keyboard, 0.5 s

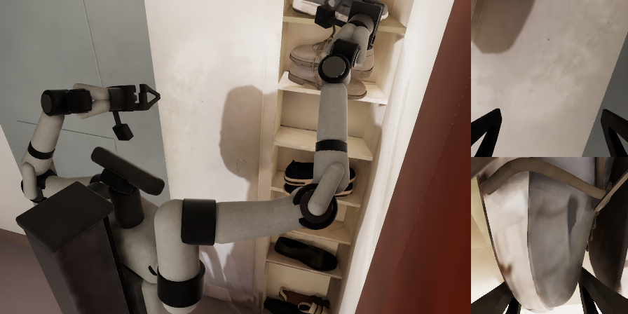R 329 306 984, 49 -4 87, 6 -100 -8, 48. L -252 537 989, 56 36 75, -83 31 47, 89. Base. Camera 736, 0 60 80, 100 0 0

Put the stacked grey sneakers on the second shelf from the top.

R> s1 x43
